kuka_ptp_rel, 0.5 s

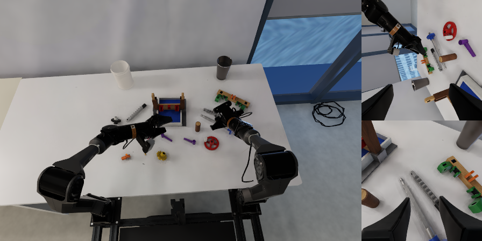R joints 7 90 -37 -63 -10 43, 381 -238 111, 72 19 -67, 40 -90 17, 41. L joints -20 85 -43 82 -48 39, 287 21 213, 31 -88 -35, -3 36 -93, 83. Camera -124 -39 979, 49 0 -87, -5 -100 -3

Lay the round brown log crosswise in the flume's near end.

R: PTP_REL {A1 5.50, A2 6.99, A3 -0.27, A4 -4.28, A5 -6.70, A6 5.59}
R: GRIP(41.9)
L: PTP_REL {A1 -0.09, A2 0.02, A3 0.03, A4 -0.10, A5 0.06, A6 0.07}
L: GRIP(84.7)
